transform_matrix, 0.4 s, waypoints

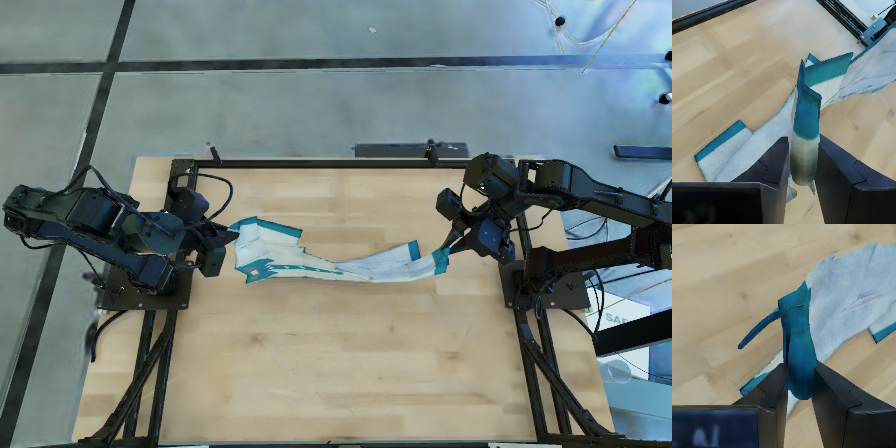R 12 -204 255, -25 55 -79, 50 78 38, 11. L 12 232 315, 28 -72 -64, -72 -59 35, 12. Camera -298 38 1049, 41 -1 -91, -1 -100 1
right matrix: -0.829 0.499 -0.254 0.012 0.300 0.779 0.551 -0.204 0.473 0.380 -0.795 0.255; gripper: 0.011
left matrix: 0.632 -0.723 0.281 0.012 -0.362 -0.595 -0.718 0.232 0.686 0.352 -0.637 0.315; gripper: 0.012

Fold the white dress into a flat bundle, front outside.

right matrix: -0.853 0.467 -0.235 -0.007 0.289 0.796 0.532 -0.204 0.435 0.386 -0.813 0.239; gripper: 0.000
left matrix: 0.678 -0.695 0.240 -0.006 -0.360 -0.598 -0.716 0.233 0.641 0.399 -0.656 0.295; gripper: 0.000
